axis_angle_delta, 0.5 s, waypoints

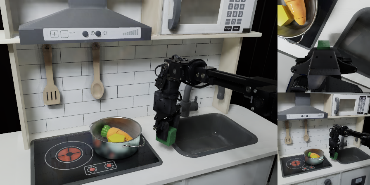R 318 6 57, 0 1 -100, 42 -91 -1, 26. Camera -99 289 356, 83 -41 -38, -42 -90 4

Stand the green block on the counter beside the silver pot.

position: 0.0 -0.4 -1.9; rotation: -0.51 0.36 0.78 0.9; gripper: 0.0
